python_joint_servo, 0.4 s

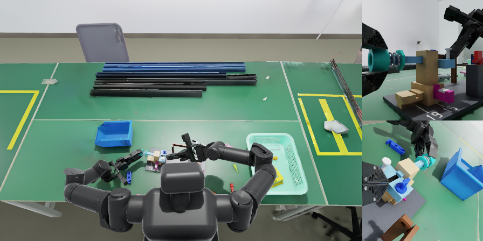R joints 115 -138 -85 -104 -101 20 -4, 385 82 102, 13 80 -59, 64 -52 -57, 3. L joints 131 115 79 -72 -42 -22 62, 412 262 99, 60 -80 -1, -1 1 -100, 37. Camera -161 -12 1384, 54 1 -84, 1 -100 -1
right.servo_j([2.005, -2.407, -1.479, -1.824, -1.770, 0.350, -0.062])
right.gripper.move(0.003)
left.servo_j([2.293, 2.007, 1.384, -1.257, -0.726, -0.381, 1.089])
left.gripper.move(0.037)

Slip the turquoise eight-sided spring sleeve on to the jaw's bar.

right.gripper.move(0.002)
left.servo_j([2.299, 1.998, 1.387, -1.310, -0.716, -0.344, 1.059])
left.gripper.move(0.000)
